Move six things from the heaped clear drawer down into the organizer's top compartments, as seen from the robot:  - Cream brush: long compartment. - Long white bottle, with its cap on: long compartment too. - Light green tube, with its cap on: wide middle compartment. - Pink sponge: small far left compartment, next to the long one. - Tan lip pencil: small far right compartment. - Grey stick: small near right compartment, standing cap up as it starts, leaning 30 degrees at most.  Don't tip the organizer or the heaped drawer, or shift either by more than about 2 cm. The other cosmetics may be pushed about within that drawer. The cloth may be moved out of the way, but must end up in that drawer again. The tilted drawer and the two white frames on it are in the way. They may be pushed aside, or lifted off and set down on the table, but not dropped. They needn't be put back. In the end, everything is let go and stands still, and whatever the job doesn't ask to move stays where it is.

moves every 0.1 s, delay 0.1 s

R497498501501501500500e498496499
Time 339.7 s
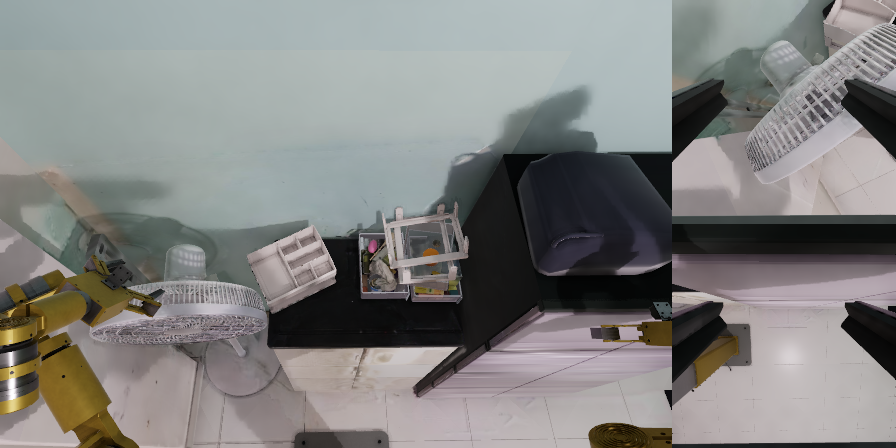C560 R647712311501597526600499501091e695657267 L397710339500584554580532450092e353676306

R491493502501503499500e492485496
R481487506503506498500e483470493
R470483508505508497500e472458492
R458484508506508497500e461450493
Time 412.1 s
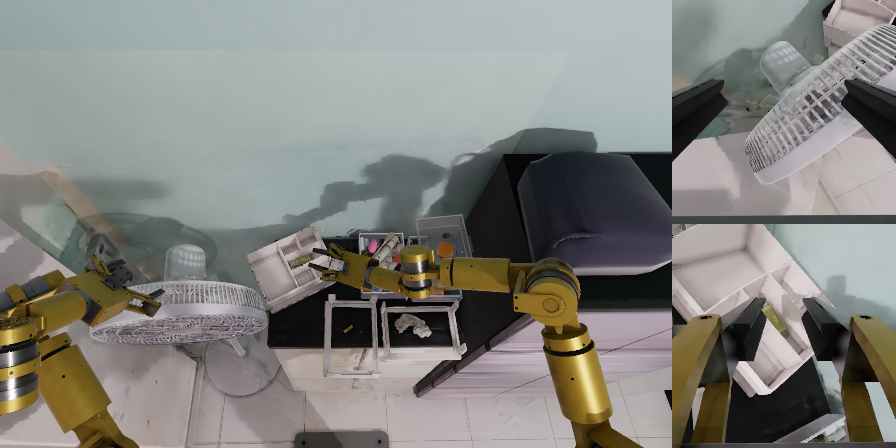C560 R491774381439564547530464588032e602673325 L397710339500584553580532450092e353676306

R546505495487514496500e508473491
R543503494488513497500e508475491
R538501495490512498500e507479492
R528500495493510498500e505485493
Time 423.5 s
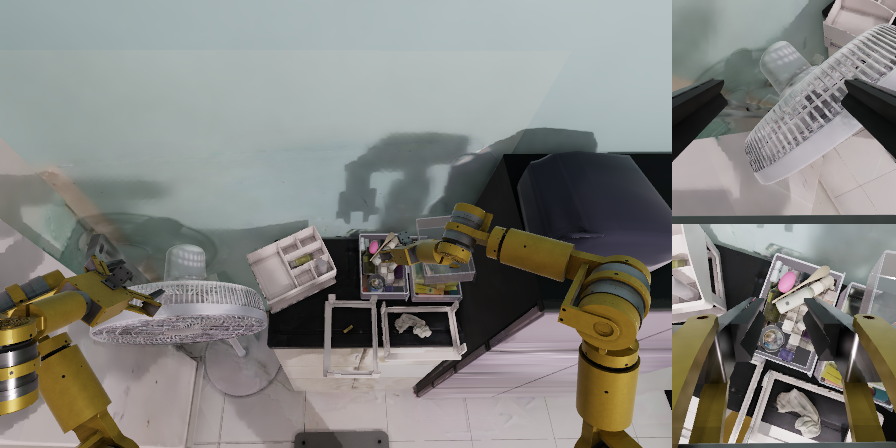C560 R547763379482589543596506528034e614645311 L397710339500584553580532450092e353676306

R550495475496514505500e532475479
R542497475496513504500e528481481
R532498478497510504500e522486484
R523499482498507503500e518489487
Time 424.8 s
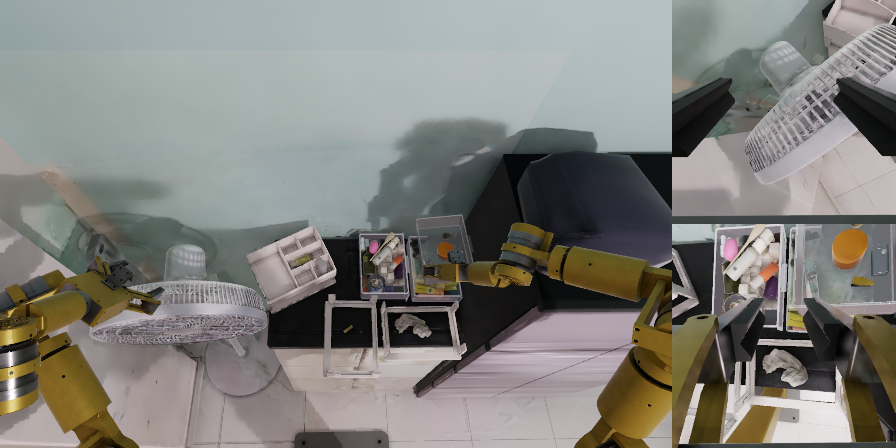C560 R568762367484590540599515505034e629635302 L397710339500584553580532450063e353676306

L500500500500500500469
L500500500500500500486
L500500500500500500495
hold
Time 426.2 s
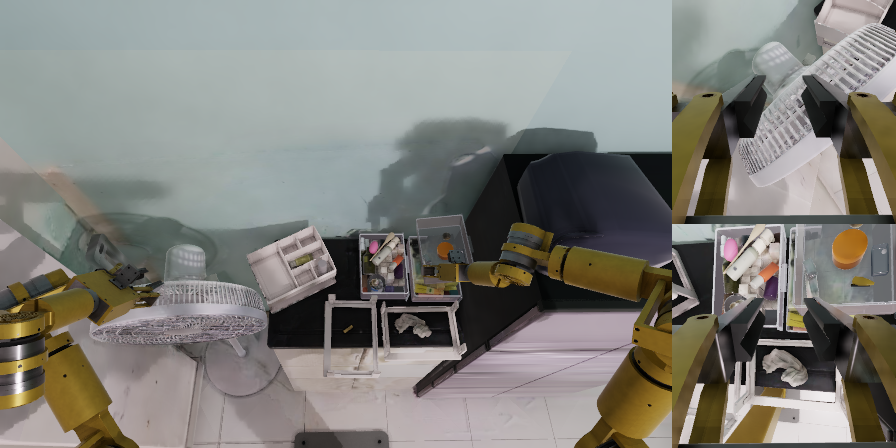C560 R568762367484590540599515505034e629635302 L405713338502588548576530443032e358673307

L563519481486514505500e533475509
L569523476485514505500e540472508
L574527471484513505500e547470506
L575530469484510505500e553469503
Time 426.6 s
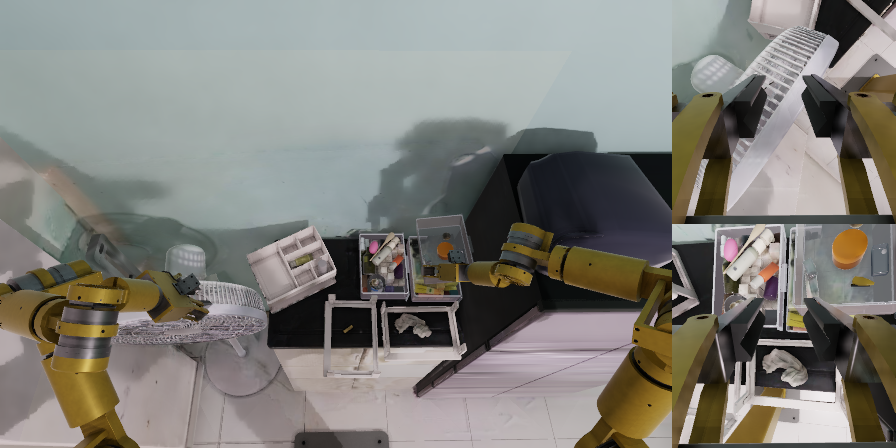C560 R568762367484590540599515505034e629635302 L435722328505596526561518423032e373663310

L574533470485508504500e557470500
L571535476488505503500e558473496
L567537484491501502500e559476492
L562537494494499501500e558480488
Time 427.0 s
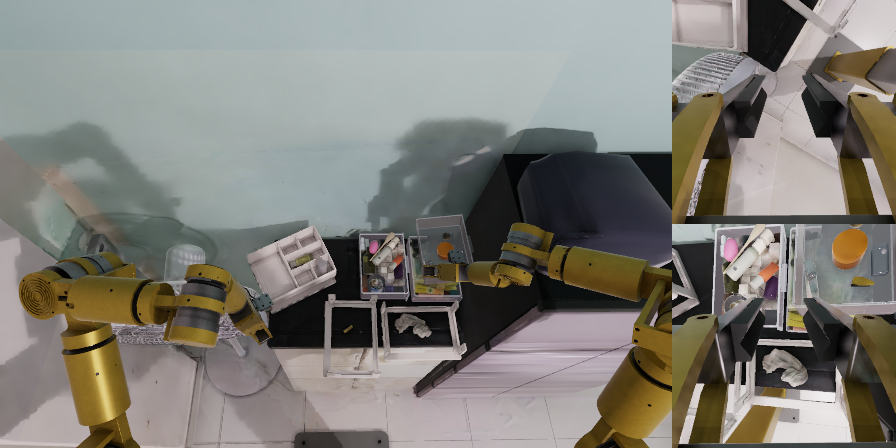C560 R568762367484590540599515505034e629635302 L466737318505600506554503416032e396652309

L556535504497498500500e554484486
L549532513501497499500e549488485
L541527519503497498500e543492485
L531521521504497499500e535495487
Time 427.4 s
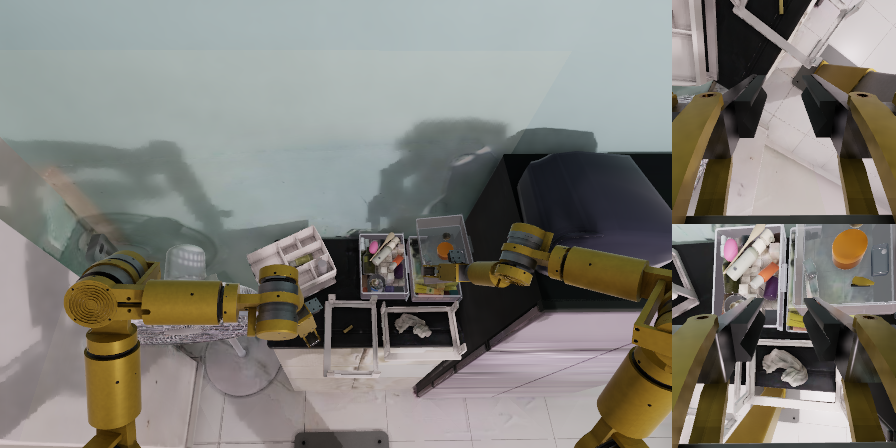C560 R568762367484590540599515505034e629635302 L488750322507600505557500418032e415647305

L522515519504497499500e527497490
L512508511e515499494
L504503505e506499497
hold
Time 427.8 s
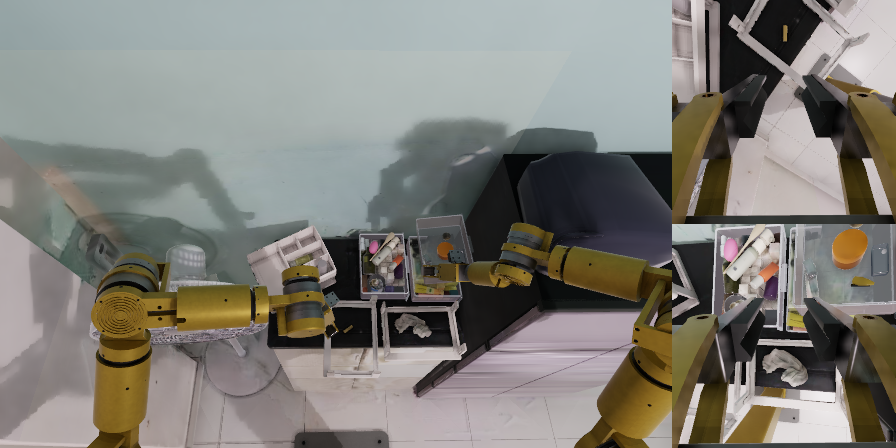C560 R568762367484590540599515505034e629635302 L494755327508599508559502419032e424646302

hold
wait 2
L502502506502499500500e502500499
L508511524505494499500e509505501
L514521546509489497500e517512504
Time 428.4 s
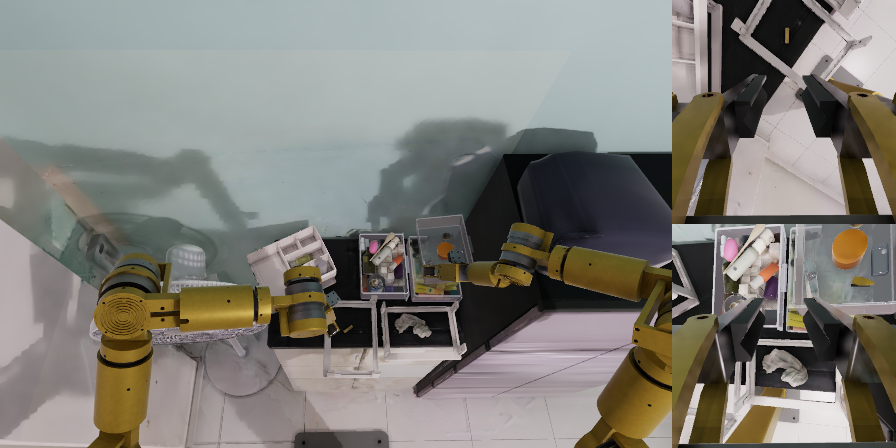C560 R568762367484590540599515505034e629635302 L496756332509599513562505422032e427647302

L518530565513486496500e525519506
L521535578516486496500e532526506
L523537582517488495500e537532505
L527537582519491494500e539537503
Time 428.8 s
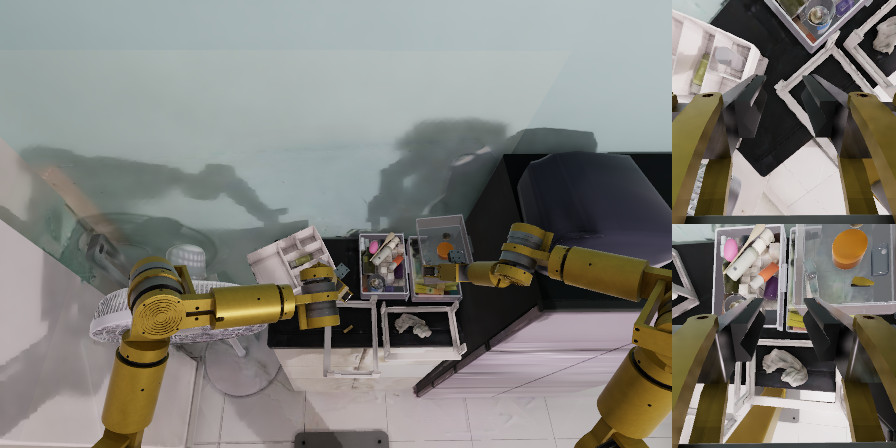C560 R568762367484590540599515505034e629635302 L506768365512592537578515439032e437656303

L530533572519495494500e538539501
L538532558518501493500e537542498
L544531540515506494500e534541495
L545532522511509496500e531540492
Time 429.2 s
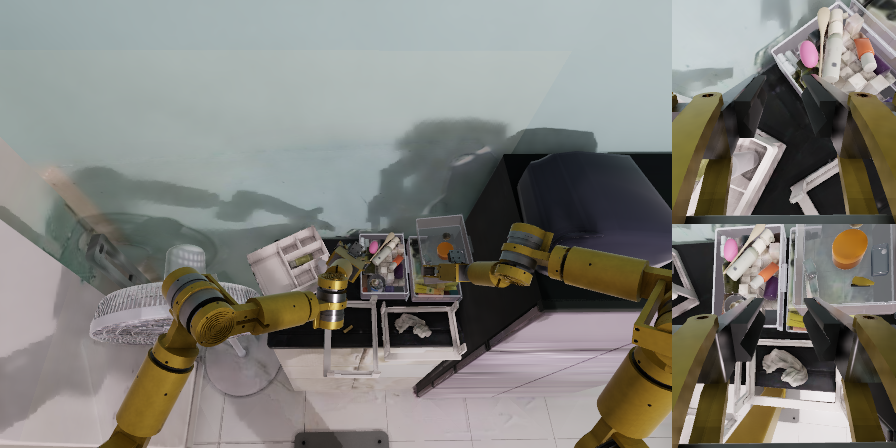C560 R568762367484590540599515505034e629635302 L519778390519579559582520446032e450669304

L543531506507510496500e526535491
L538529495504511498500e520529491
L528524491503509499500e514522493
L516515492501505499500e508512495
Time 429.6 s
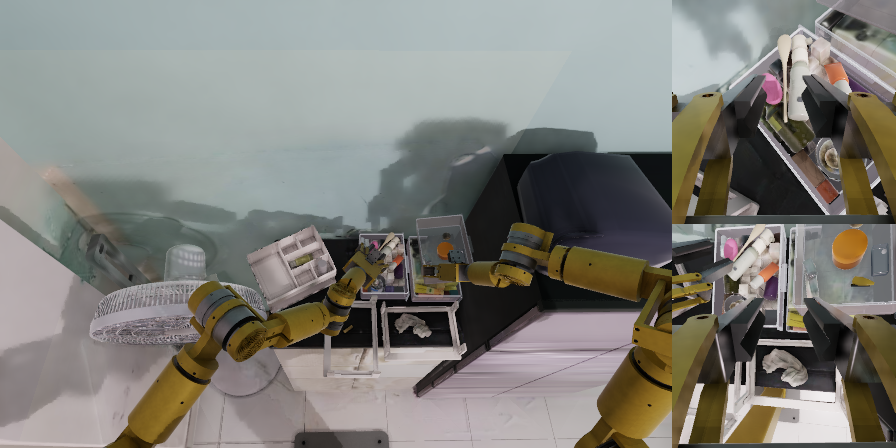C560 R568762367484590540599515505034e629635302 L538790393534570563574521437032e460683301

L504508496e504505497
L501502499
hold
hold
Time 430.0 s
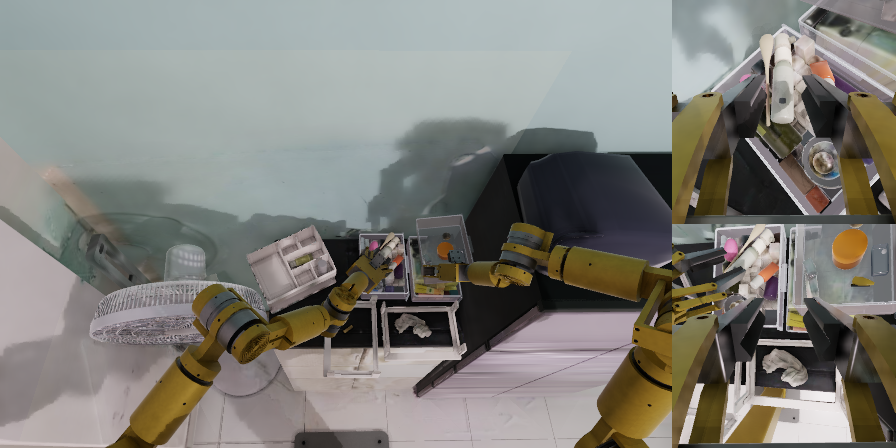C560 R568762367484590540599515505034e629635302 L539792392535570562573521435032e461687301

hold
L502507504e500511503
L503521512e498532507
L501528512e498537507
L498520504e499521503
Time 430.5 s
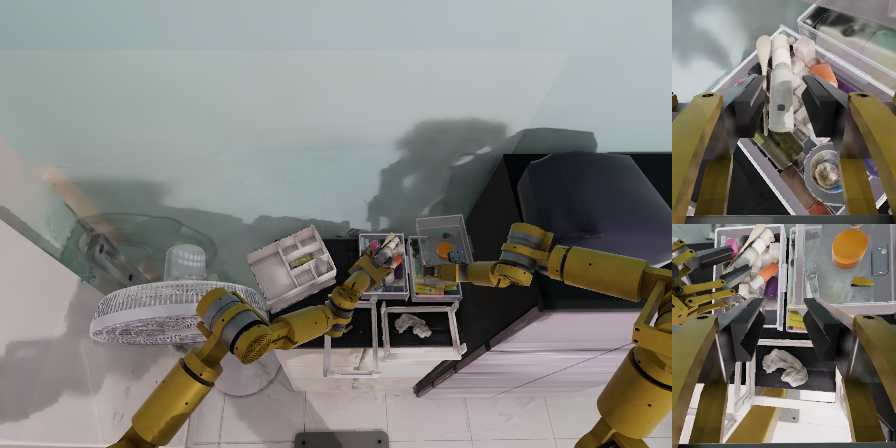C560 R568762367484590540599515505034e629635302 L541797396535570562572522434032e461692302

L499507500
hold
hold
hold
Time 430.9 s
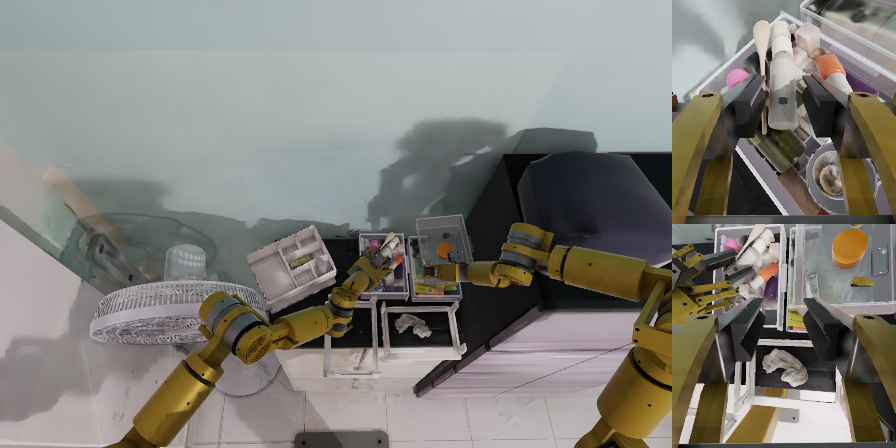C560 R568762367484590540599515505034e629635302 L541799396535570562572522434032e461696302

hold
L500500500500500500492
L500500500500500500492
L500500500500500500483
L500500499500500500484
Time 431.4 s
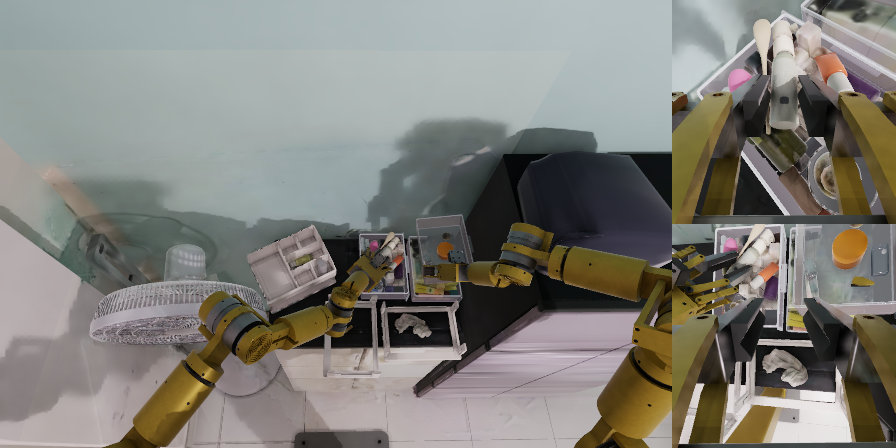C560 R568762367484590540599515505034e629635302 L540799396535570562572522434024e461696302

L500500500500500500485
L500499501500500500485
L500500500500500500492
L500500500500500500492
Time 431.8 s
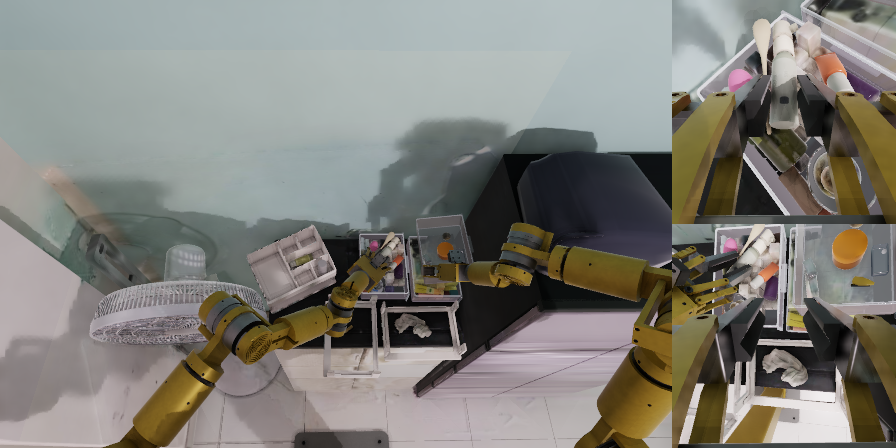C560 R568762367484590540599515505034e629635302 L540799396535570562572522434022e461696302

L500500500500500500492
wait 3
L500491499e500490499
L497474494e499468497
L493460491e498452493
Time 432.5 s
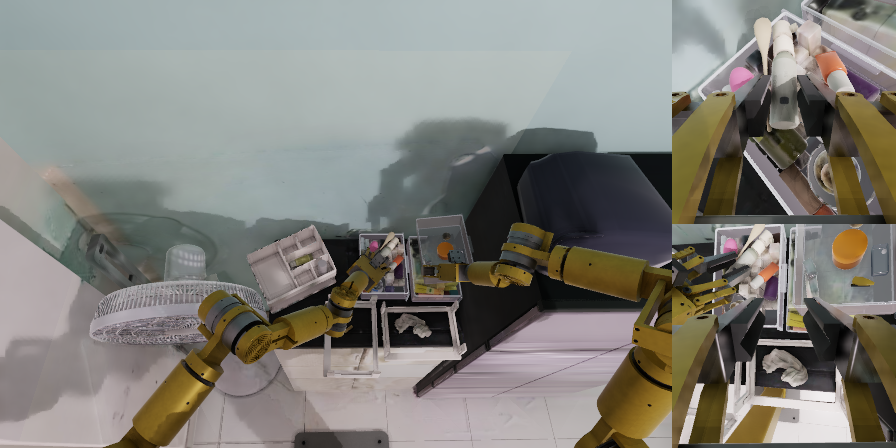C560 R568762367484590540599515505034e629635302 L539796394535571561573521435022e460692302

L492463495e498458492
L495479500e499480495
L498493501
hold
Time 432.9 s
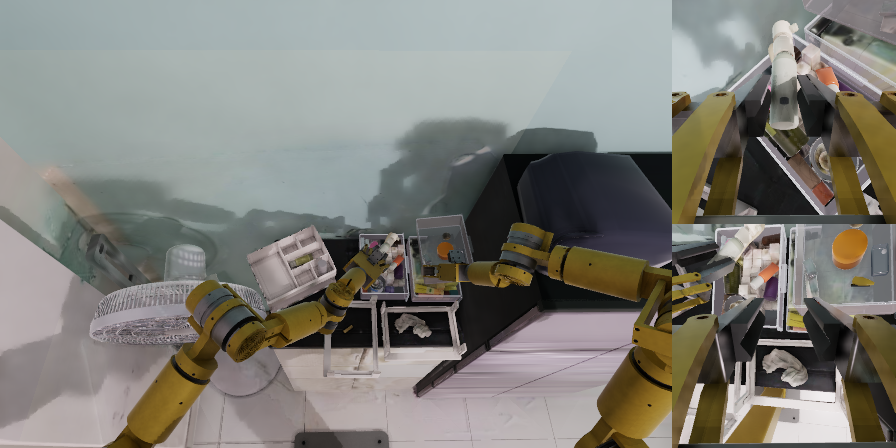C560 R568762367484590540599515505034e629635302 L537787393535571562573521435022e460680300

hold
hold
L497497502500497500490e501499499
L487490507500490498490e502495496
L474482509499481496490e503489492
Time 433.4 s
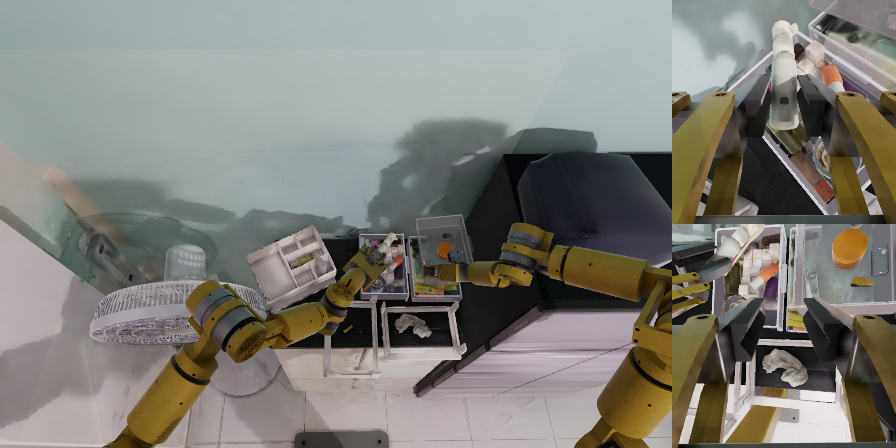C560 R568762367484590540599515505034e629635302 L534785394531570564577520440022e460679300

L460476507499474496490e505484488
L452477499498469495490e507482483
L446480489497468496490e510481479
L445484479497470497490e513480474
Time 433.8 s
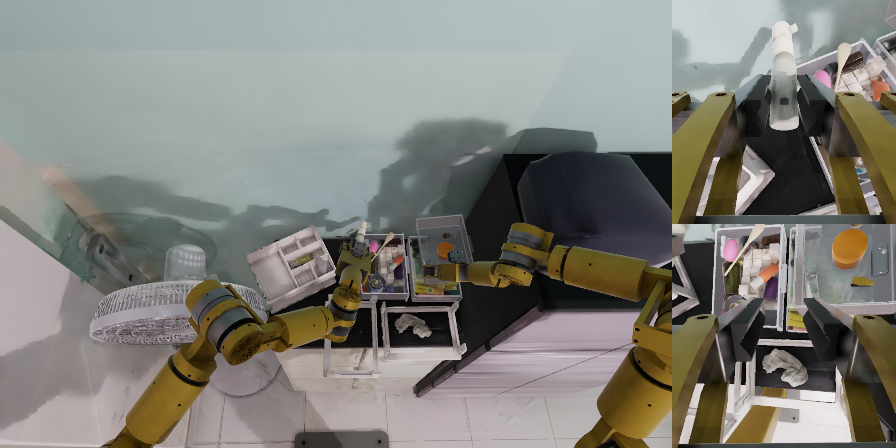C560 R568762367484590540599515505034e629635302 L513777394504571570597514480022e459674298

L451487474497474498490e516480470
L461491475497480499490e518483468
L478495483498488499490e520487469
L492498493499496500490e521491470
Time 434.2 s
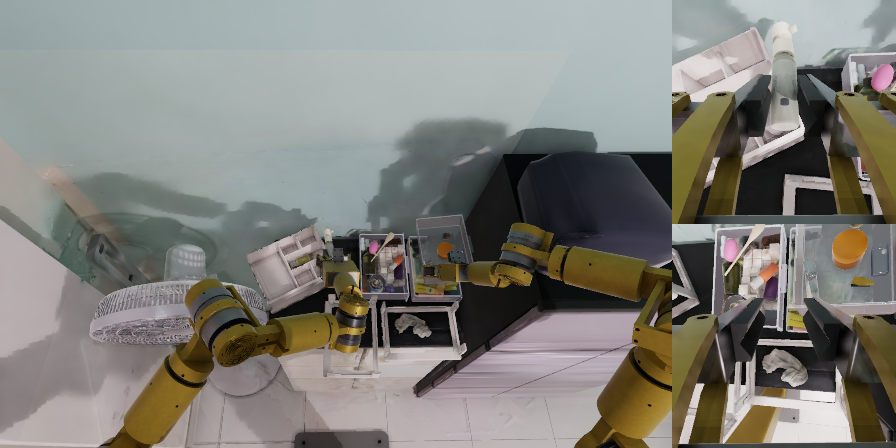C560 R568762367484590540599515505034e629635302 L496773384485574565599512509022e458670296

Le521493471
Le521494471
Le521494471
Le521494471
L495499502500498500490e499500501
L480496506499494501490e497499503
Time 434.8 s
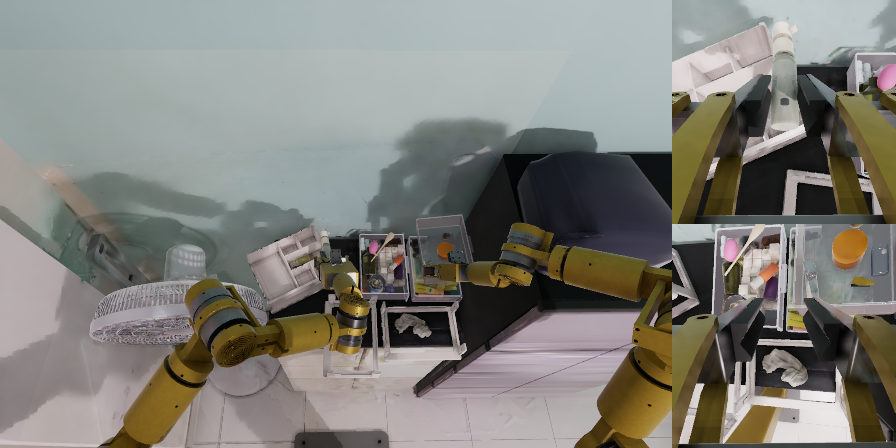C560 R568762367484590540599515505034e629635302 L495773384484574565599512511022e458669297

L462493509497488501490e493497506
L448492509494483500490e490496508
L442492505492481498490e487494510
L442491499490480497490e485493511
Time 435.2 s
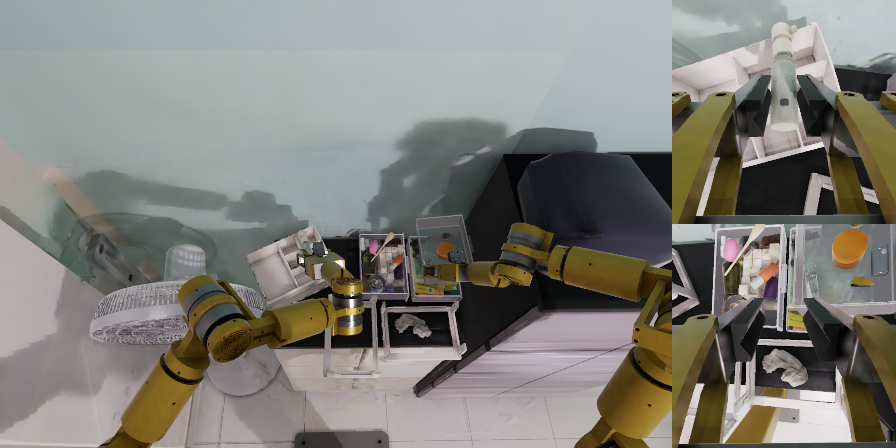C560 R568762367484590540599515505034e629635302 L476771385470580553594515530022e455668299

L448492492488480495490e484494512
L459494487487482493490e484495512
L471495484486485491490e485495511
L483495484488488490490e486496509
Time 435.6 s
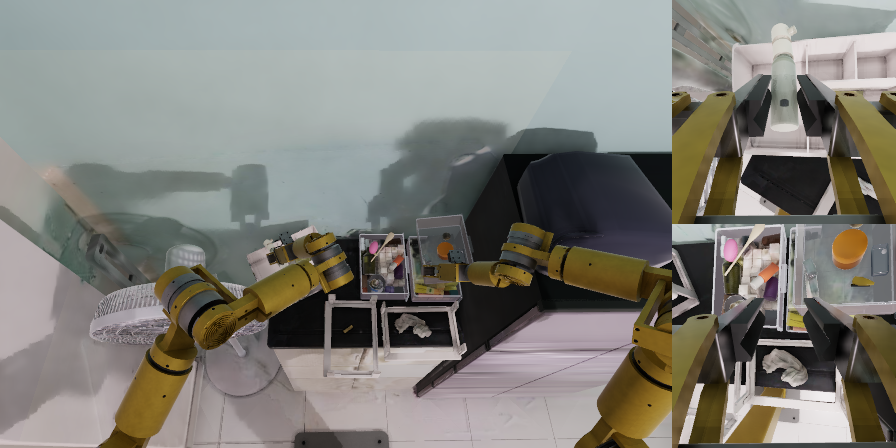C560 R568762367484590540599515505034e629635302 L458769379468591527585516550022e449665303

L492494487490491490490e487496508
L497494490493494492490e490498506
L499496495496496495490e494499504
L499497499e498501502
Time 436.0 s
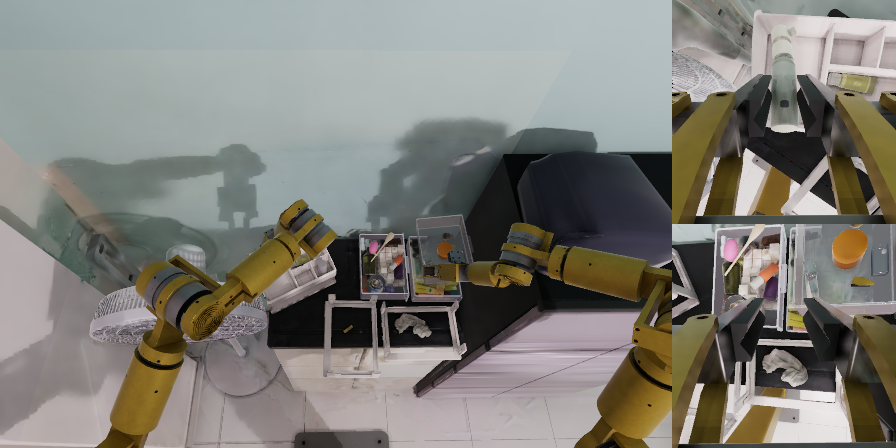C560 R568762367484590540599515505034e629635302 L456767374476596514582512557022e445663305

hold
hold
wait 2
L500512500e501504501
L499539500e503512505
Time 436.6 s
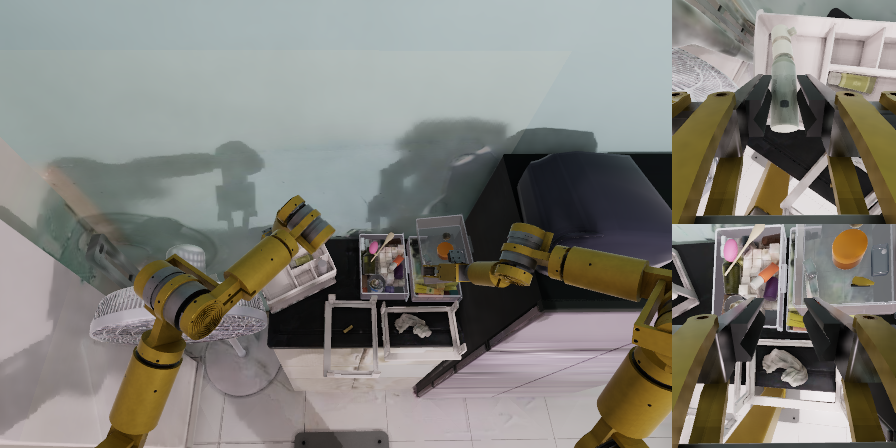C560 R568762367484590540599515505034e629635302 L457767375477596514582511557022e444665306

L497558497e504518507
L497548495e504516506
L496523495e502508503
L498505498
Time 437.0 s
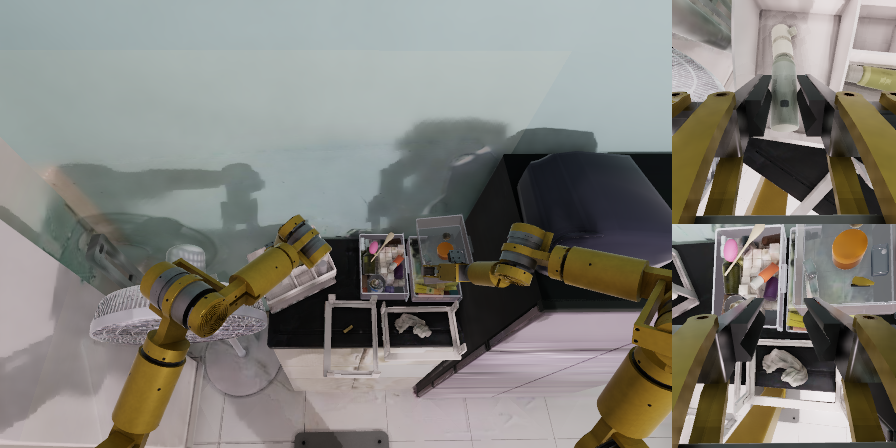C560 R568762367484590540599515505034e629635302 L455785374477596513581512557022e445669308

hold
hold
hold
L502510498e503505500
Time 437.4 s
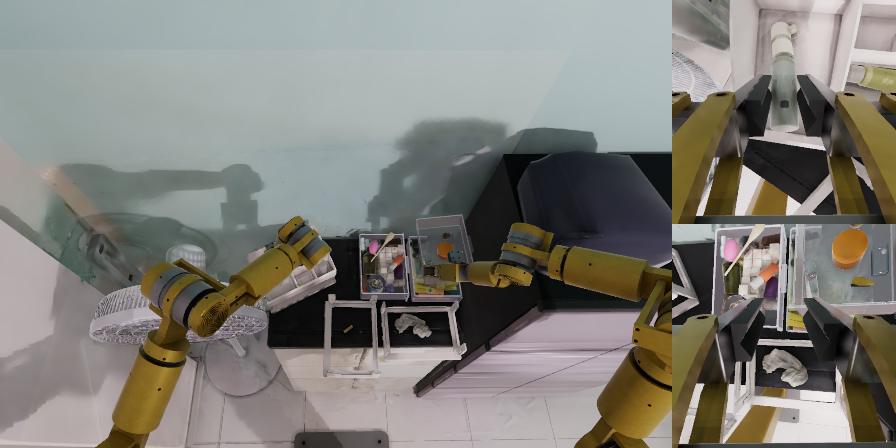C560 R568762367484590540599515505034e629635302 L455785374477596513581512557022e446670308

L504528495e507513501
L504533492e508514501
L501519493e504509501
L500504497
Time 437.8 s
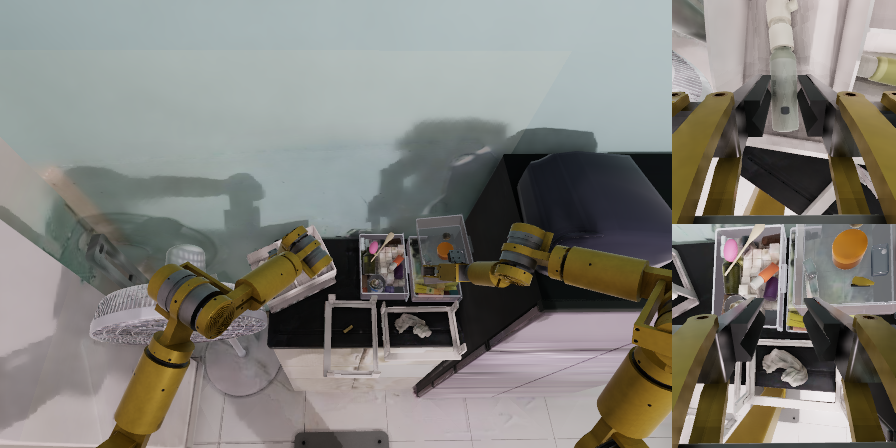C560 R568762367484590540599515505034e629635302 L457794372477596514581511557023e447672308

hold
hold
hold
L500501500500500500514
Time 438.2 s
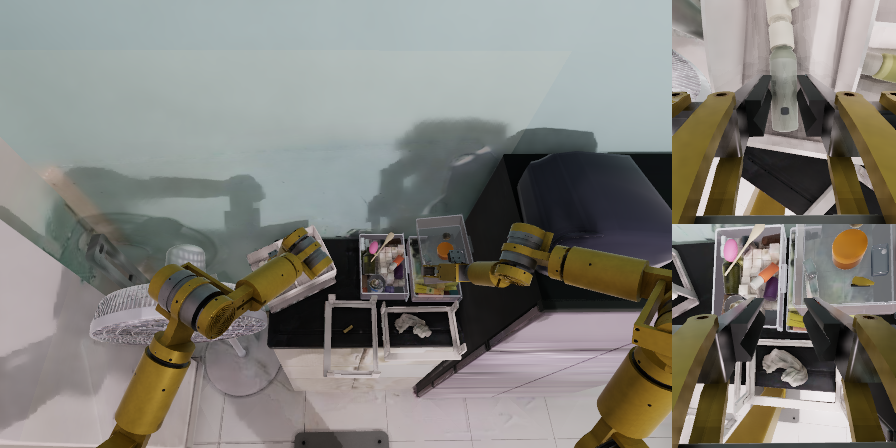C560 R568762367484590540599515505034e629635302 L457794372477596514581511557022e447673308

L500501500500500500512
L500500500500500500509
hold
hold
